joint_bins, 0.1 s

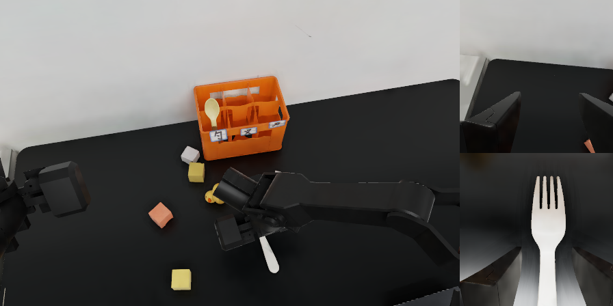R joints 45 117 70 -35 7 41, 287 -40 20, 19 2 -98, 6 -100 0, 38. L joints 1 69 75 -44 1 -1, 351 301 307, 79 0 -61, 1 -100 1, 45. Camera 81 79 740, 48 -13 -87, -26 -97 0

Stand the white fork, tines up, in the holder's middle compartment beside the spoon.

125 134 138 121 124 126 111 128 128 128 128 128 128 134
